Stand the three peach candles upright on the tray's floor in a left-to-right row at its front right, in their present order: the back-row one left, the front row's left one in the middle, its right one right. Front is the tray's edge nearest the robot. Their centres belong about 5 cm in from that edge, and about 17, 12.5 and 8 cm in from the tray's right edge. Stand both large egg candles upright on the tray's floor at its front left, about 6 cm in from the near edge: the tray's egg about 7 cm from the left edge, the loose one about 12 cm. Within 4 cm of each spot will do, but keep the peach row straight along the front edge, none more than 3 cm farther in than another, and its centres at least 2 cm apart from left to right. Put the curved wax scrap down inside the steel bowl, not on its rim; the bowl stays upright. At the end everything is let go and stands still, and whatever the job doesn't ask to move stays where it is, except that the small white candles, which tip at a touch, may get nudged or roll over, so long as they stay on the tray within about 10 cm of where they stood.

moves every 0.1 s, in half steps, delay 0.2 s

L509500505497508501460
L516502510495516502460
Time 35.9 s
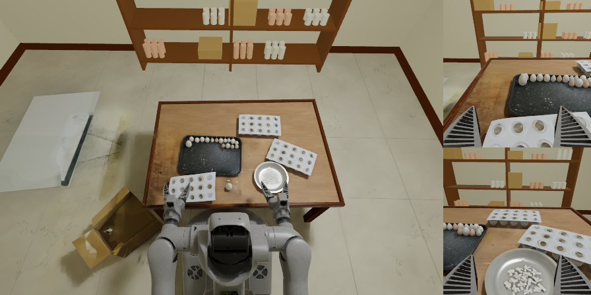C559 R571804377499535594600499502119e552756215 L439805376499536593600501500119e439752214

L528502518493526502460
L537502522490534503479
L543502523490538503488
L544500524490538503500
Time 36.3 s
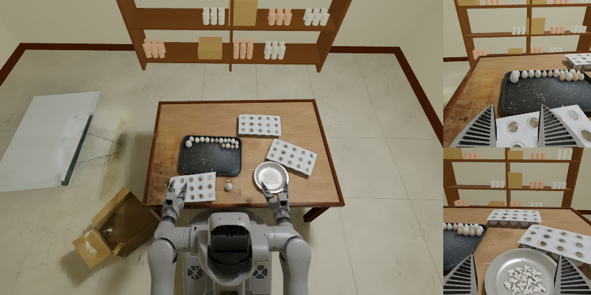C559 R571804377499535594600499502119e552756215 L444807379517542589598502481054e430758219

L541502523490538505500
L539504522490538505500e401538582
L540504520488538504500e399526589
L539506516488538504500
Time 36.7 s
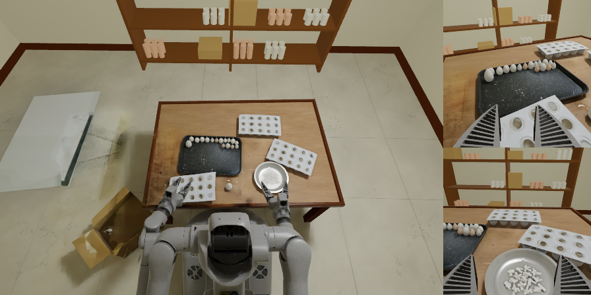C559 R571804377499535594600499502119e552756215 L451807382535549580591502459053e416765230

L539504516490538505500
L537504515490538505500
L548510513488528511500
L559514512488520517500
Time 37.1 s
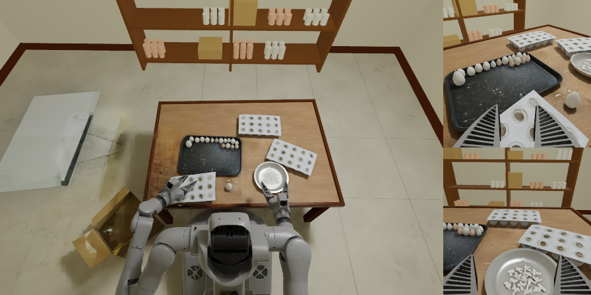C559 R571804377499535594600499502119e552756215 L459809384554556563577499436053e399768249

L562510511490516518500
L558508510490514518500
L563510503490514518500e471494636
L562508505491512518500e458450644
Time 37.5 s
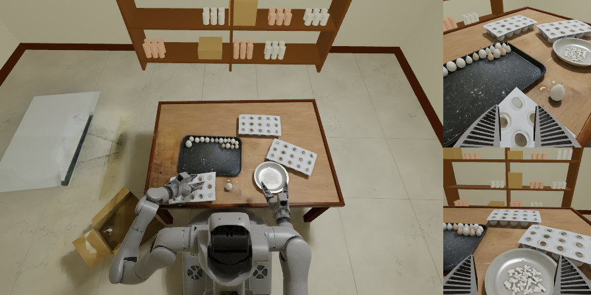C559 R571804377499535594600499502119e552756215 L475814384555568548567498426053e389767275

L526504511497506516500
L527510507494506517500e471432606
L545516499490510518500
L552510508491510518500
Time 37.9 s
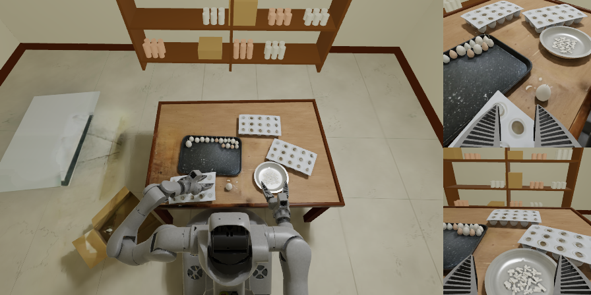C559 R571804377499535594600499502119e552756215 L486818381552576538562497421053e385761298

L524490528502506513500e500440602
L524490529504506512500e507442594
L538508511495506513500
L542500519498506512500
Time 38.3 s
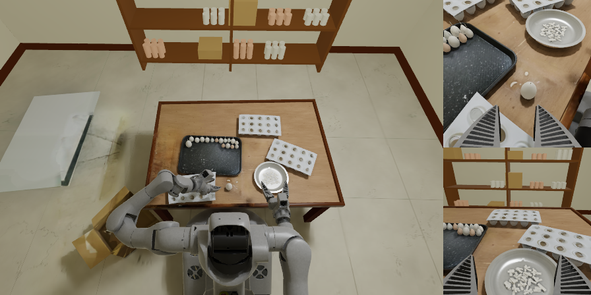C559 R571804377499535594600499502119e552756215 L494822379547583531557498418053e386754318

L538490526502506507500
L527494514501506504500e517466553
L516504508e506464532
L510502520
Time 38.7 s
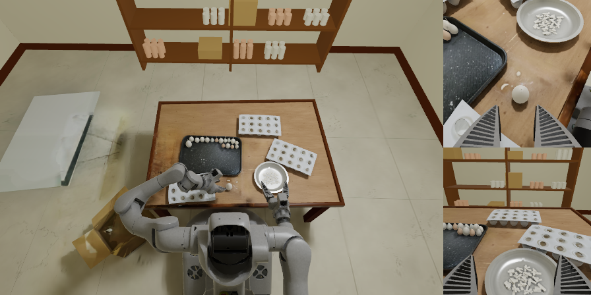C559 R571804377499535594600499502119e552756215 L501824379543587525553498415053e392750333

L510510508
L510512501
L509512499e499476510
L509512499e497468514
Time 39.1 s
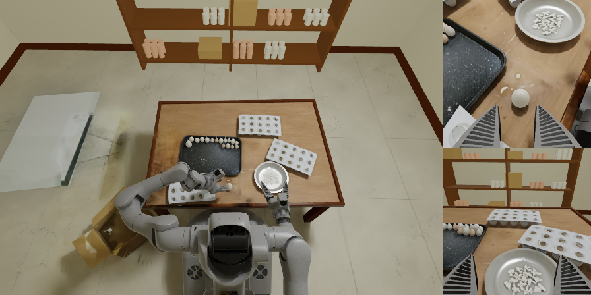C559 R571804377499535594600499502119e552756215 L502825381543586527553500415053e392747336

L504498514
L506502508
L508508501
L506504500e501484509
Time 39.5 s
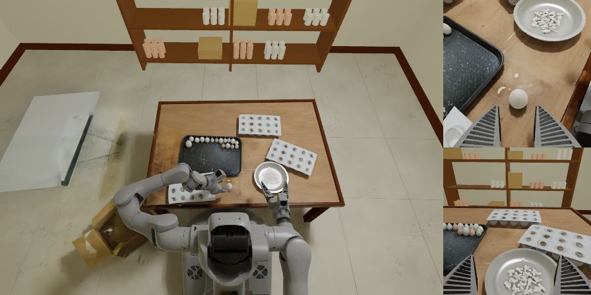C559 R571804377499535594600499502119e552756215 L503828381543587527553500415053e392745337

Le498480506
L500492511
L500496506
hold
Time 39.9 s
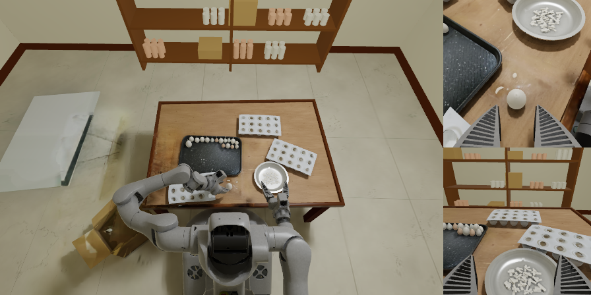C559 R571804377499535594600499502119e552756215 L504828381543587526553499415053e393743338

hold
hold
L513522507
L524544511
L529554508
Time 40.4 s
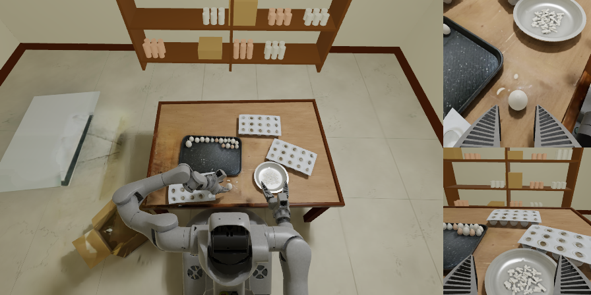C559 R571804377499535594600499502119e552756215 L505831382542586527554501416053e394745339

L529554508e525524519
L523544506e521512520
L519526513
L511514512500498500493
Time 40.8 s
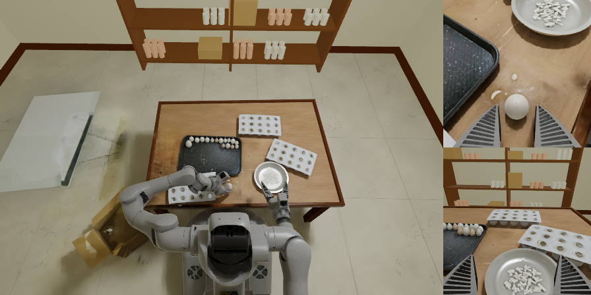C559 R571804377499535594600499502119e552756215 L509840383543587526553499415053e397750342

L506508502498500499493
L502504501500500500483
L500502500500500500487
L500502500500500500494e501492504
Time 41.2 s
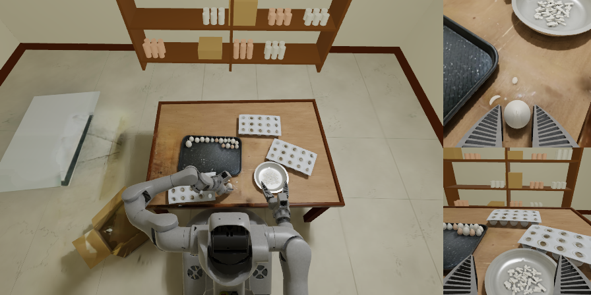C559 R571804377499535594600499502119e552756215 L511841385543586526553499415039e399750343

hold
hold
hold
L498486499499500502506
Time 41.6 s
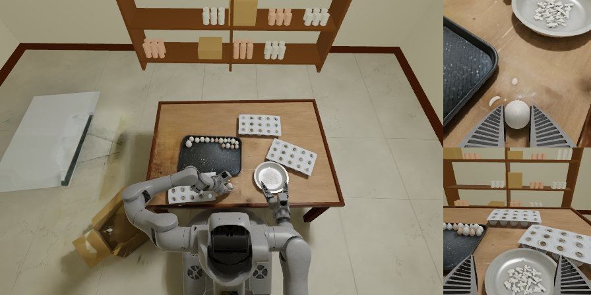C559 R571804377499535594600499502119e552756215 L511842385543586527553499416038e399749344

L498470499
L499450502
L499436504
L498442506
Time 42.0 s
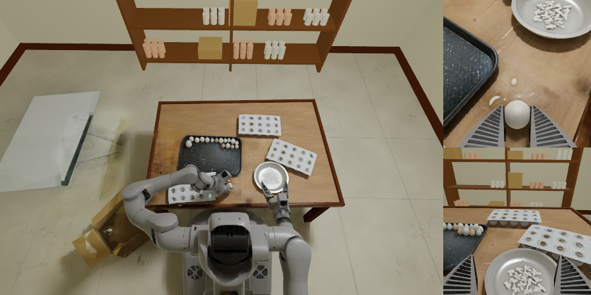C559 R571804377499535594600499502119e552756215 L511835384543587525554498416038e399746345

L497452508e494454511
L496472505e495466507
L498482512
L501494504
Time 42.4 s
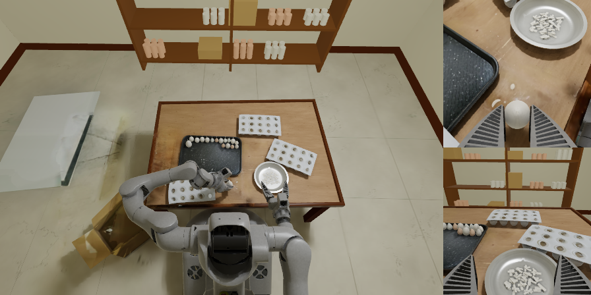C559 R571804377499535594600499502119e552756215 L511828384542587526553499415038e398742346

L501496503
L501496503
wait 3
R494500504498492499460 L488494521
R486502510494484498460 L475490540
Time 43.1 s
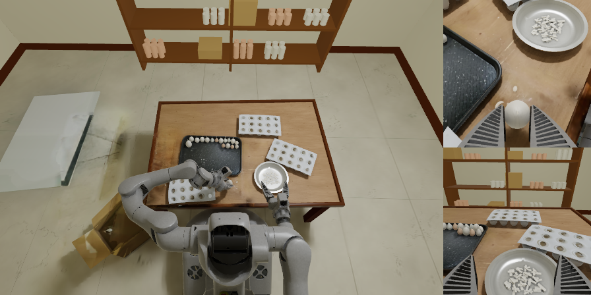C559 R571804377499535594600499502119e553757216 L511827385542587526553499415038e398739346

R479500516492476497460 L459494557502490501500
R474498519492474497470 L453500562499482502500
R474498519494476498478 L458500559499480502500
R474498519494474500500 L461498563500478500500
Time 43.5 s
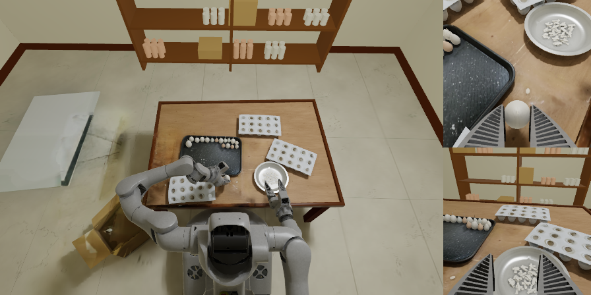C559 R568806379485541590598497517046e562765220 L504826395541587529560499420038e396737345

R474498519492474499500 L460498564500476500500e494482498
R476498519492474497500e583556555 L459500562500476500500e496482501
R474498520492472497500e590550564 L453498562502474501500
R472502520493470495500 L446500557500472500500
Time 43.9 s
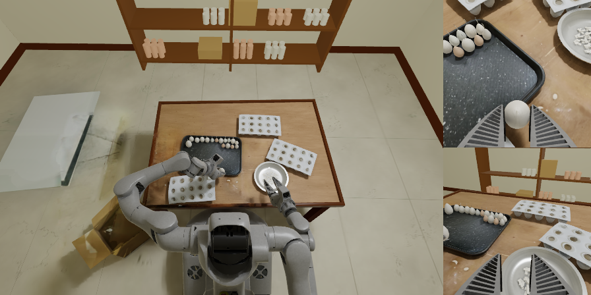C559 R564806382472545585595498532043e573775228 L498825406536587534570499429038e395735344

R476500519493474495500 L452504545500476500500
R476500519492474497500 L446502540500474500500
R472500520491470497500 L437502535499472502500
R479498518493476495500 L446504528499476502500
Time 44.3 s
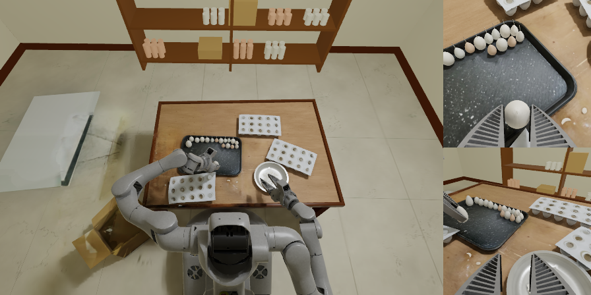C559 R558807386456552573585499552043e591783244 L486825417529586542583499445038e393733343

R480498521496478492500 L443506516500476500500
R471502522494474492500 L432506512500472500500
R472502518494476492500 L440506507498478499500e482482479
R469500523497476484500 L443510505498476499500e485482482
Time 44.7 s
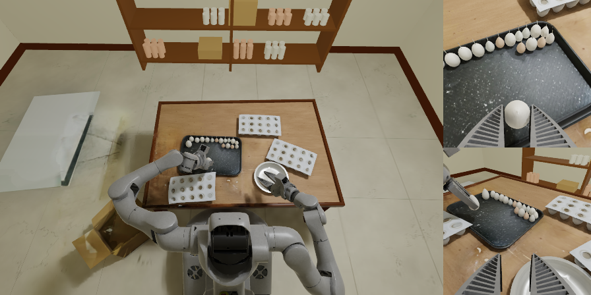C559 R554808389448556564577498564043e603784258 L476825420521586546591499459038e391732340

R455504525500474477500 L435508511500470500500
R451502530502470471500 L443528512502478501500
R461500533501474473500e564452614 L459546502499490502500
R478496526502484482500e545458582 L476542496
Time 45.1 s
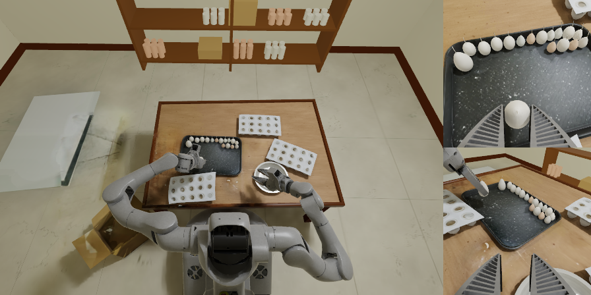C559 R545809393445565553563490577043e614781275 L464827423514586549597499475038e388731336

R485496524503486484500 L487536500
R477502517501484485500 L494536500
R480496521501486485500 L497536497
R486494521502490488500 L497530497
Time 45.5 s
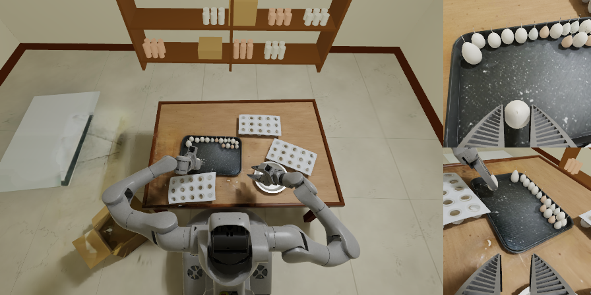C559 R539810396447572545550483585043e622773292 L461834423512586549597500476038e388733335

R493492519503494491500 L499524497
R493494513503496492500e512472532 L499520497
R492496510502496494500e512474527 L501516496e502494505
R494496511502494494500 L501516496e502494505
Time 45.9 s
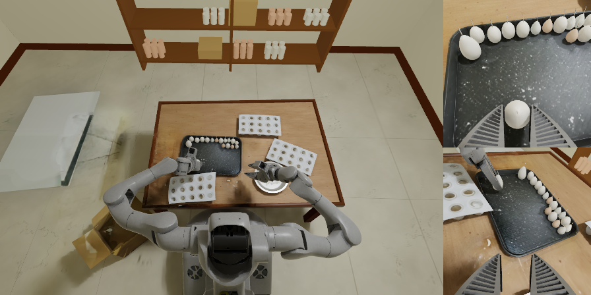C559 R537810398449574544545480587043e624769300 L461837423512586549597500476038e388734335

R492496510499494496500 L499502508
R490496509499494496500 L498506506
R492496510502496494500 L498512499
R496496505 L501510498
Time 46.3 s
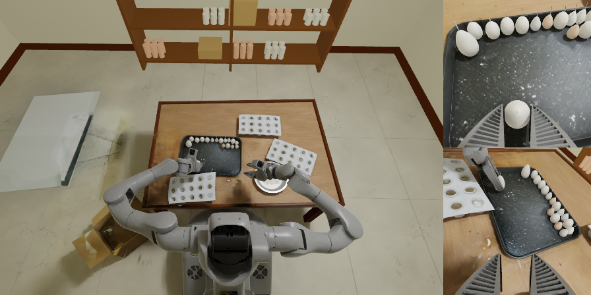C559 R535810400450576542541478589043e625766305 L461839423513586549597499476038e389734336

R501494504 L501508496
L501506498
L499506497
L499506497
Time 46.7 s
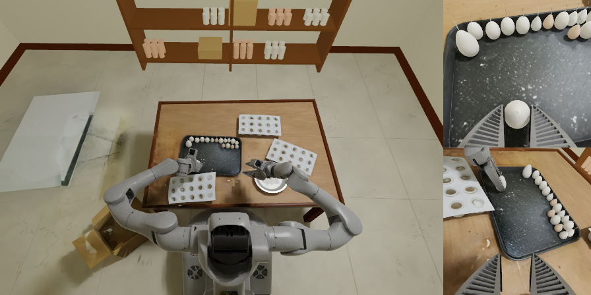C559 R534810400451577542540477589043e625765307 L461840423513586549597499476038e389734336

L499506497
L501504498
hold
hold
hold
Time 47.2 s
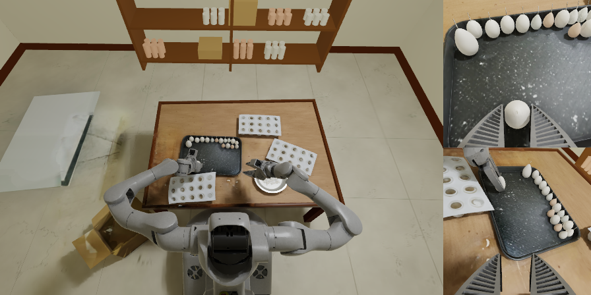C559 R534810400451577542540477589043e625765310 L461840423513587549597499476038e389734336

hold
R490508499494498494472 L498500499500500500517
R480514495488498487472 L498500499500500500517
R468502506486498478487 L500500500500500500512
R458500511486496474500
R461498520484496467500e456354684 L498478487
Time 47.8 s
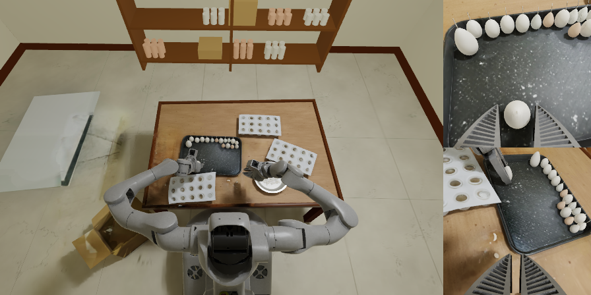C559 R529817395458585531536485592014e621761323 L461841423512586549597500476053e388733335

R464500525482496460500e432322692 L494456475
R467500527480496455500e402320688 L491434478
R473502529481496451500e374322676 L490426481
R487494536488498456500e384348635 L494442487
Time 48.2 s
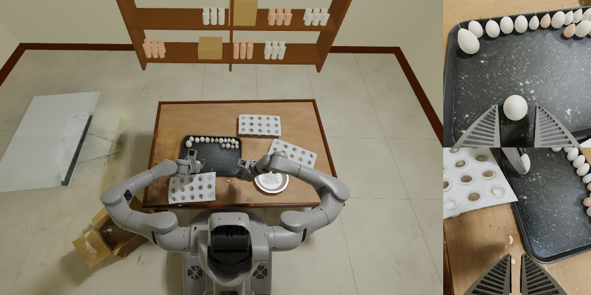C559 R520823392469594516531495595014e610746346 L460832418513587548597499476053e387730333

R483492541489498458500e366366610 L487450512500510506500
R460494537489496466500 L480452533498518512500
R447526511486494478500 L476464557498524516500
R455552497489496483500 L479482567497528516500
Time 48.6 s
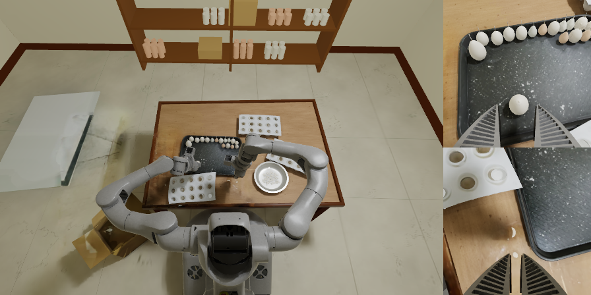C559 R517826396494600504528498596014e590729364 L456824422511588546595504469053e387726334

R472546494493498489500e438490514 L485492550498520512500
R482546491e468490506 L485492548497520514500
R478546501 L481496559496526518500
R484538497 L486494546498520512500e530476540
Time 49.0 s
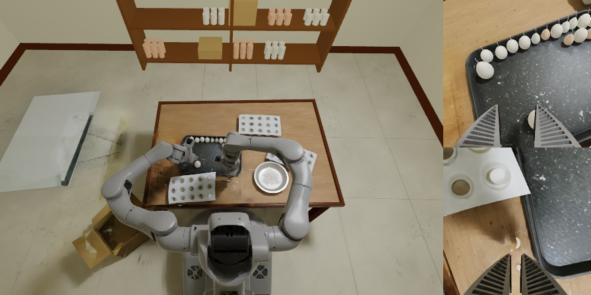C559 R513834396501600500527499596014e576727369 L453823431510590543589511456053e391723340

R495520496 L487494544496520511500e532470537
R497508501e499468502 L479486565498524516500
R499506502e497456501 L487488548498518512500
R488492504 L492496533497516509500
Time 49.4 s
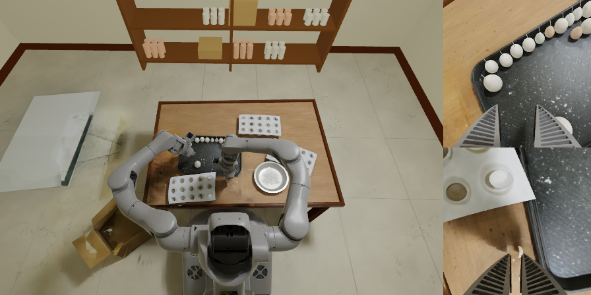C559 R512840395502600500527500596014e574726370 L448823443507591540578520441053e398719349

R490494503 L485498537498518512500e536460530
R495500496e496470499 L489496537498516512500e539454528
Re496462499 L499476546502512507500
R495494507 L502484537503508503500
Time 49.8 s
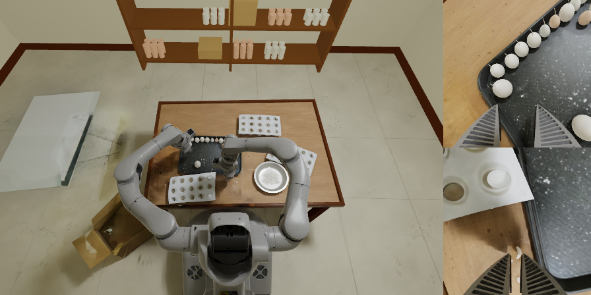C559 R512840394501600499527500596014e573722370 L444826448503593536570523433053e403716354

L500498523
L498504516
Re496466499 L500502513e514486507
Re494466498 L500502511e516482508
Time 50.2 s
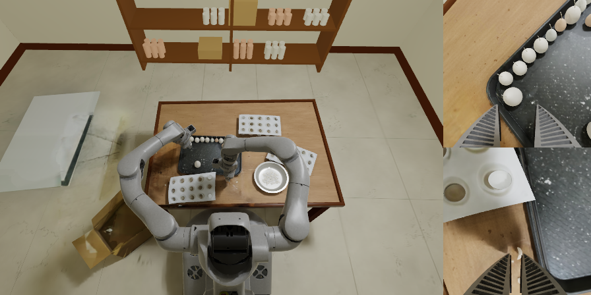C559 R511839395501600500527500596014e572718370 L444826453503593536567525430053e408712357

R494496504 L502492520502502501500
L502494518
R503502497 L502500513
R503502499e499478497 L501500509
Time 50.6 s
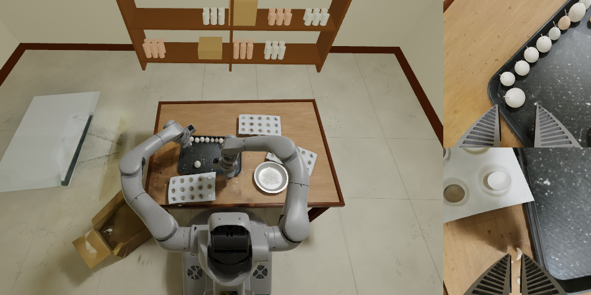C559 R511839395501600500527500596014e571715370 L443827455503593537567526430053e410711358

Re499480497 L502498505
R497498501
hold
hold
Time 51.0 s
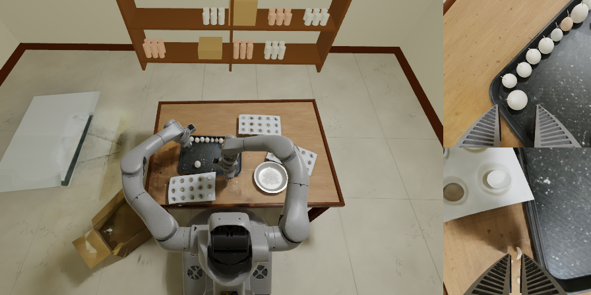C559 R511839395501600500527500596014e571714369 L443827455503593537567526430053e410711358

hold
hold
hold
hold
R500512500500498500500 L501522509
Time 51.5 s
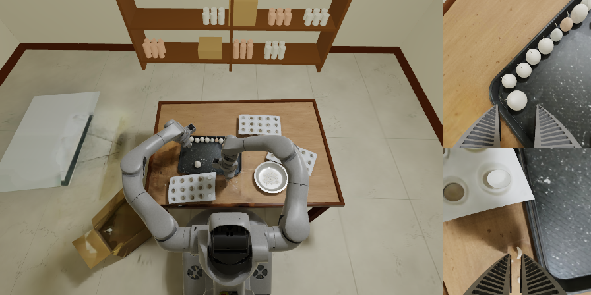C559 R511839395501600500527500596014e571713369 L444827455503593537567526430053e411711359

R499522502500496500500 L502546518
R500524506 L503562516
R502518507 L505562517
R501514509 L504550512
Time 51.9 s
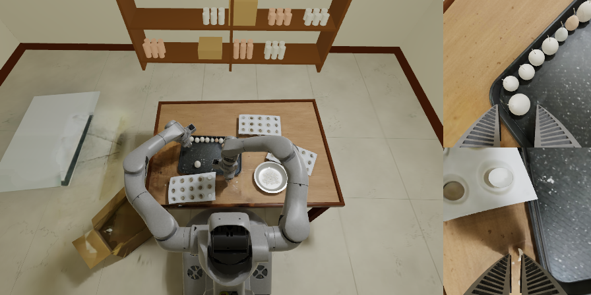C559 R511841395500600499526500597014e570715370 L443833459503593537567526430053e413714361

R500514511 L504540508
R501512509 L503524503498500499493
R504510508 L503514499498500499493
R504508508 L501508498500500500483
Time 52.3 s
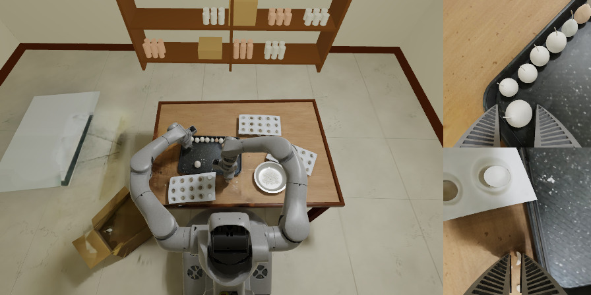C559 R510844396500600499526501597014e570716370 L444840462503593537567526430049e417718363

R502506507 L501506498500500500488
R502504505 L500486494500500500493
R502504505 L499472491500500500494
R502504505 L496466492500500500494
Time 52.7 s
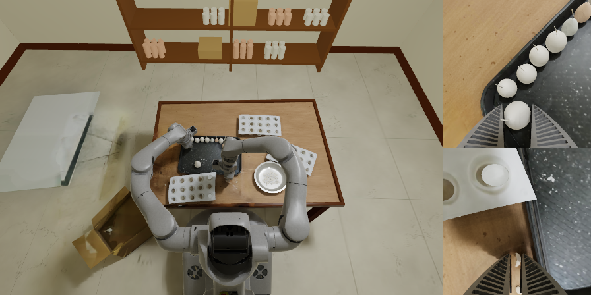C559 R510844396500600499526501597014e570717370 L444839461503593537566526430040e417717363

R502504505 L498470495500500500504
R502502505 L498476493
R501500504 L499480491
L500484494
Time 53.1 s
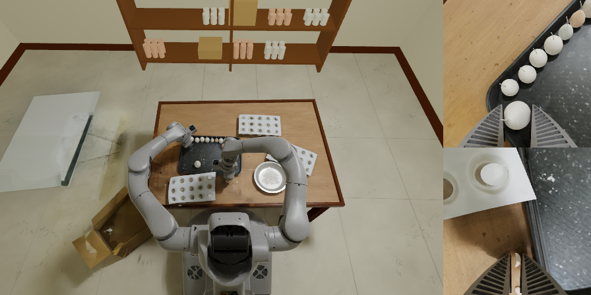C559 R511845396501600500525500597014e570717370 L444834460503593537566526429040e415715362

L500486494
L500486494
L500486494
L500488494
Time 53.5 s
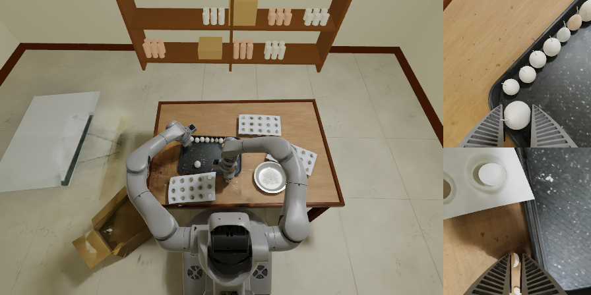C559 R511845397501600500526500597014e569717370 L444832460503593537566526429040e414713361

L500492494
L499496496
L501498496
L501498496
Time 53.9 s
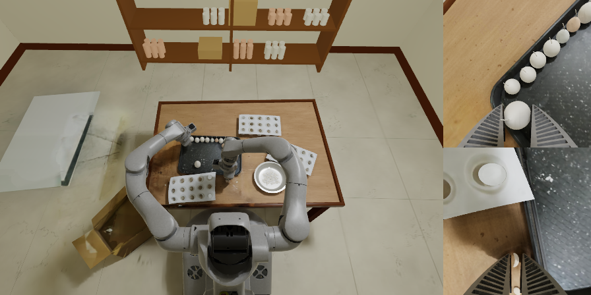C559 R511845397501600500525500597014e569717370 L444830460503593537566526429040e414712361

L499498496
L499498496
hold
hold
hold
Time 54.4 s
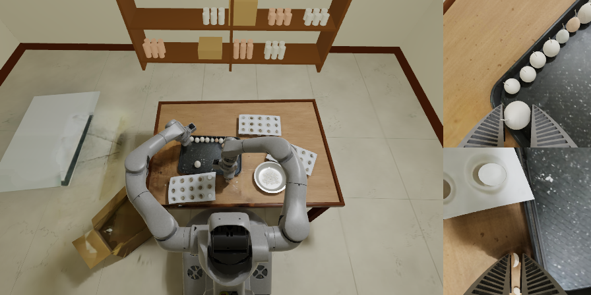C559 R511845397501600500525500597014e569717370 L444830459503593537566526430040e414712361

hold
hold
R500502500
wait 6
R500502500
hold
hold
hold
hold
hold
R500502500
hold
hold
hold
hold
R502502501500500500493
R502502501500500500493
hold
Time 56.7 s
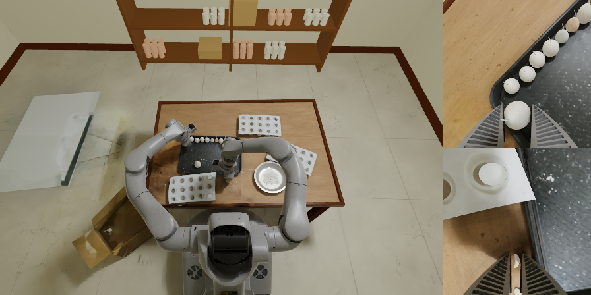C559 R511845397501600500525500597011e569717370 L444830459503593537566526430040e414712361

R501496498
R501494498
R501496498
R501496498
R499496497
R500492494 L502500477500502500500
R501488492 L505500455500506500500
R500482487 L500500439500508500500
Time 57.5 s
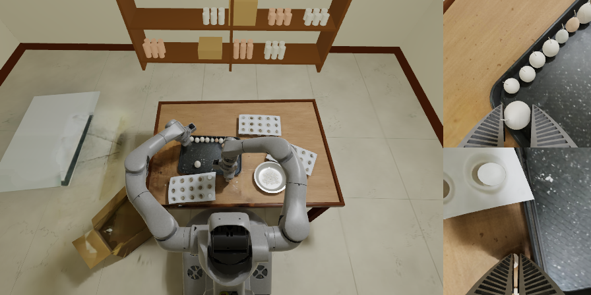C559 R511845396501600500525500597006e570716370 L445830456504593537565525428040e410712358

R496478486 L501500432500510500500
R496480486 L499500438500510500500
R497458490 L497500435499510502500
R496436492 L497502429501510503500
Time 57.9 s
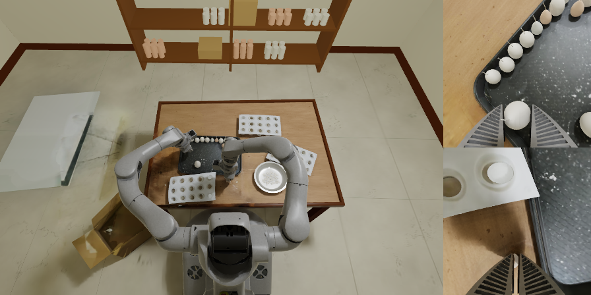C559 R511841394501600500525500597006e571713369 L446830443507593536560525424040e402711352

R497428497 L501502432502510501500
R497456497 L499512436500508500500
R496482499 L498518446500506500500
R496496494e497482497 L498518457
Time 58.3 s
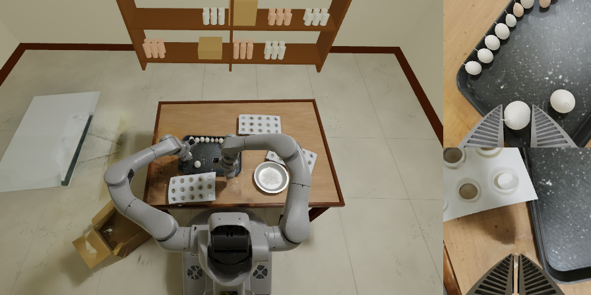C559 R511831394501600500525499597006e572708369 L447831430509593536555525420040e395712345

R496498494e497480497 L499526472
R496498499 L500530481
R495498496 L503530486
R498498495 L503524491
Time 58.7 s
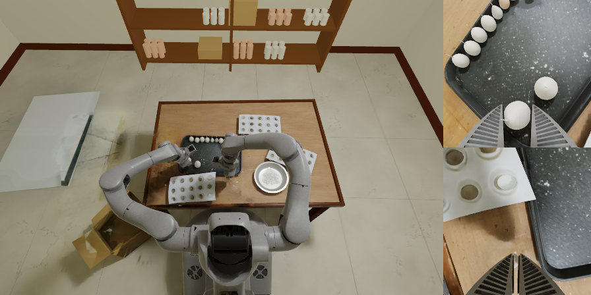C559 R511831394501600500525499597006e571706368 L447834425509593536554526420040e393713342

L503520492
L501514496
L503512499
Re497486497 L502514501
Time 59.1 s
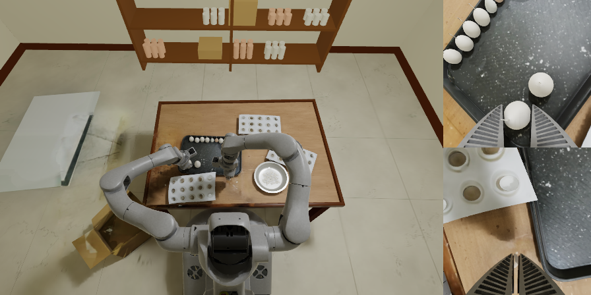C559 R511830393501600500525500597006e571705368 L447837424509593535554525420040e392714342

Re497486497 L502516501
L499516502
L499514504
L499510504
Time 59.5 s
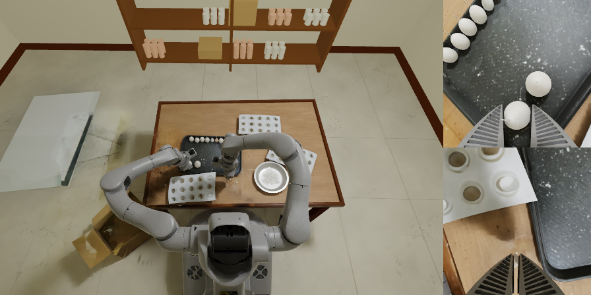C559 R511830393501600500525500597006e571704368 L447839423510593535554525420040e393715343

L501504504
L501504504e504494506
L501504504
L500500500
